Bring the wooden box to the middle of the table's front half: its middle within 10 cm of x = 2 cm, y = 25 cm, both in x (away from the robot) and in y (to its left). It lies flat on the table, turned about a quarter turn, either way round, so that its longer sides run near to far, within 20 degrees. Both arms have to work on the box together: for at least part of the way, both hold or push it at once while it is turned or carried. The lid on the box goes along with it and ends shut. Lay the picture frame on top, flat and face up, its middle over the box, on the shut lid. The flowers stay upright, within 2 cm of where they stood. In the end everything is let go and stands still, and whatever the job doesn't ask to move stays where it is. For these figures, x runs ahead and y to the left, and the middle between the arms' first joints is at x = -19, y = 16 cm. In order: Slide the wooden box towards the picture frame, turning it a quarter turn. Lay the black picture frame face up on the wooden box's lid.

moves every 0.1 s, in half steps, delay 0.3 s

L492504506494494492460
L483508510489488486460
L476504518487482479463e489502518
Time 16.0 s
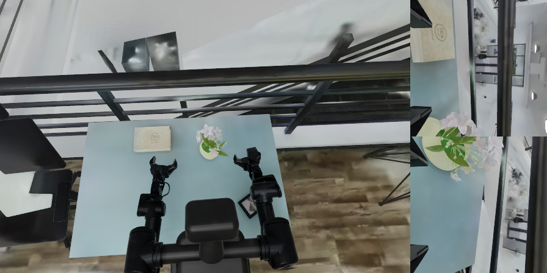C568 R549817359483558579598499522107e571783234 L440815353511527596599497490107e434782217

L471504519485478476482e481502524
L473506520483482477495
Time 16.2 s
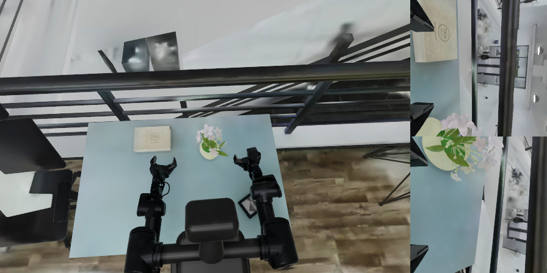C568 R549817359483558579598499522107e571783234 L440816354510529595599493492090e434782218

L474506522485480476500
L469504523485478476500
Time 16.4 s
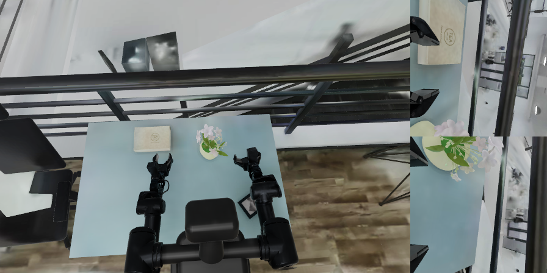C568 R549817359483558579598499522107e571783234 L436818355504536593598482503064e434783220

L469504523484478475500e486502538
L468504524484478475500e472500540
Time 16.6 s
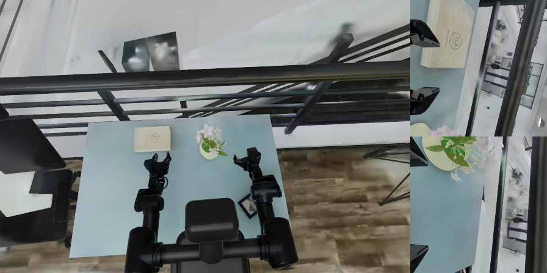C568 R549817359483558579598499522107e571783234 L434819357502540592597476509063e434783222

L467508522482482479500
L471508521483480477500
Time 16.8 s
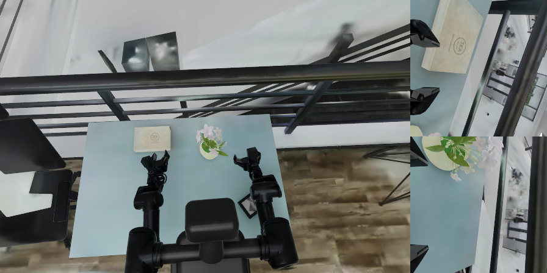C568 R549817359483558579598499522107e571783234 L432820358498546589593467519063e436784226

L468504524485478476500
L471508521484478475500e487498547
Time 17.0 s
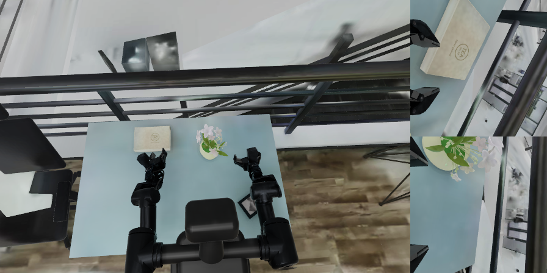C568 R549817359483558579598499522107e571783234 L429821360496552585588461528063e434784230

L469506523484478475500e474494546
L465510521483480477500
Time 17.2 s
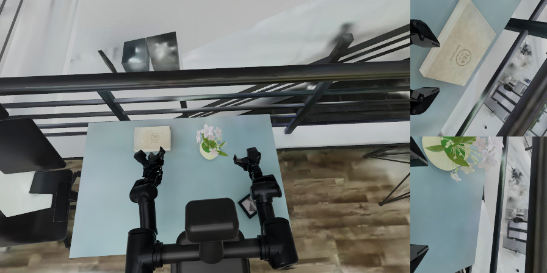C568 R549817359483558579598499522107e571783234 L425823362495559580580455539063e435784236

L469508523484480475500
L472508523484478475500
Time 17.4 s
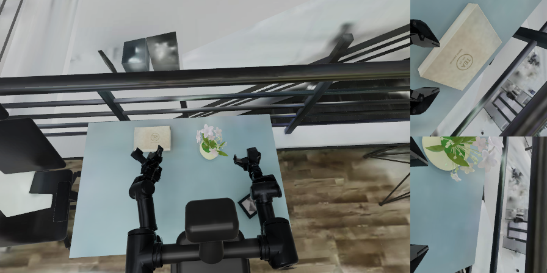C568 R549817359483558579598499522107e571783234 L423824364494564577574451546063e435784239

L472508523484478475500e478488548
L475510523484478475500e469484545
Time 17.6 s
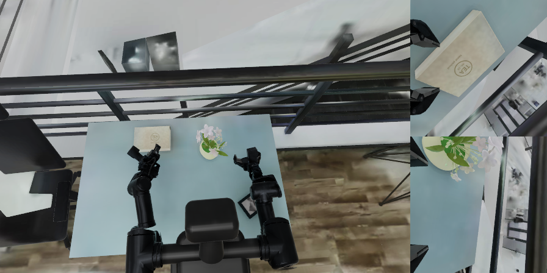C568 R549817359483558579598499522107e571783234 L420825365495569572566448555063e434784244

L467514519482478479500
L478514524484480475500
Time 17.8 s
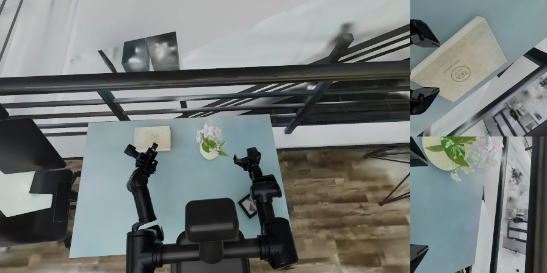C568 R549817359483558579598499522107e571783234 L418826367496574567556446563063e434783249

L476512525484478475500e480478550
L481514521485480476500e471478541
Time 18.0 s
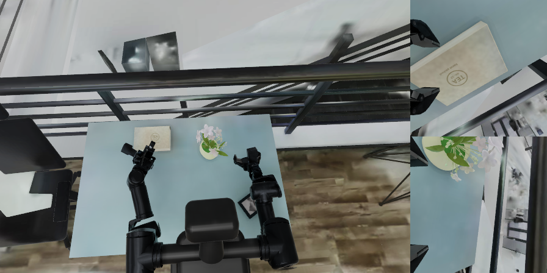C568 R549817359483558579598499522107e571783234 L415828369497579562546446571063e432781254

L485516516488486484500
L491516512491488487500
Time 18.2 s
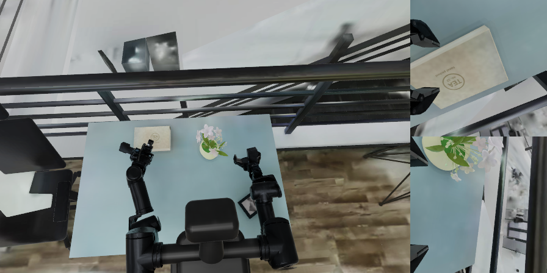C568 R549817359483558579598499522107e571783234 L412830371502583555531447579063e430779260

L493508510493492490500
L497508510495494494500e478488511
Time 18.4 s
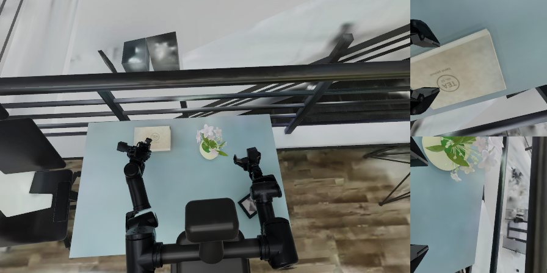C568 R549817359483558579598499522107e571783234 L411832372503585552526449582063e428778263

L499510508495494494500e476490508
L498516504494496495500
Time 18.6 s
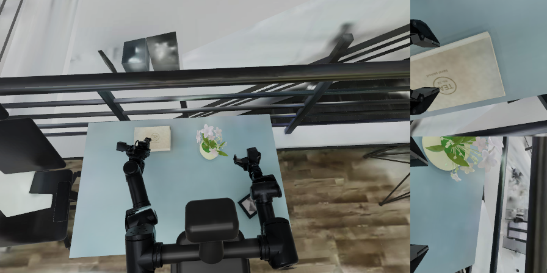C568 R549817359483558579598499522107e571783234 L410834373505587549520451585063e427776266

L502514506495494494500
L499508506496496495500
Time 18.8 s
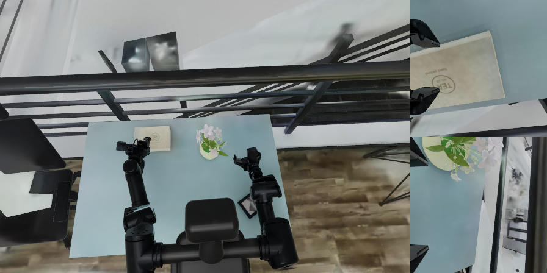C568 R549817359483558579598499522107e571783234 L410834374506587548516452586063e426775267

L501502504e487494502
Le486498498
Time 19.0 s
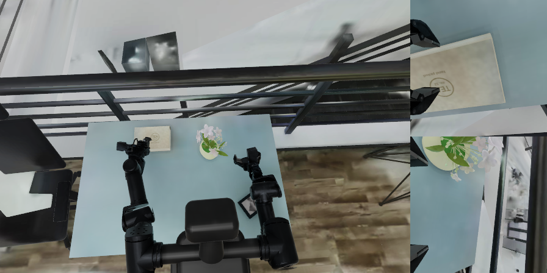C568 R549817359483558579598499522107e571783234 L410836374507588547515453587063e425775268

L497500500
hold
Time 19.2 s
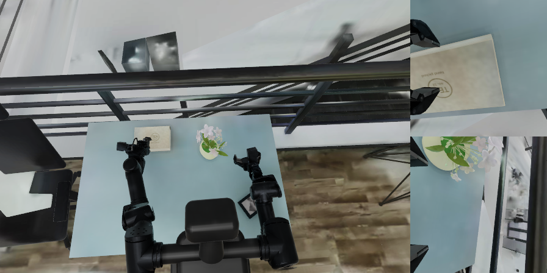C568 R549817359483558579598499522107e571783234 L410837375508588546513453588063e425774269

hold
hold
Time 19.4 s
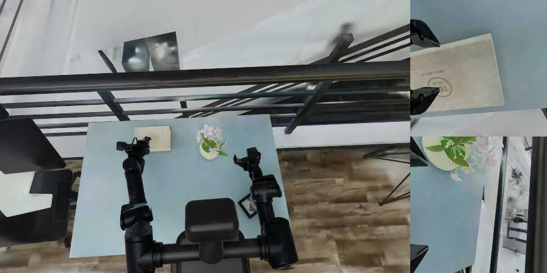C568 R549817359483558579598499522107e571783234 L410836375508589546513454588063e423774269

hold
L499520498496500501506
L498536497494500502506
L498536497493500500505
L499528498493500500500
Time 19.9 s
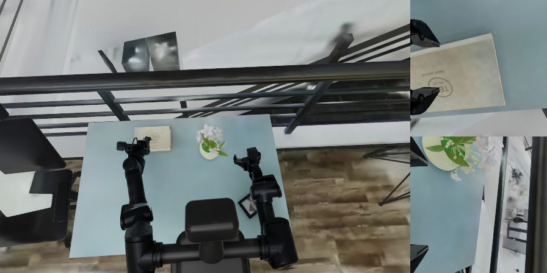C568 R549817359483558579598499522107e571783234 L410838375508589545513454588064e423773270

L497514500
L498508507e486490508
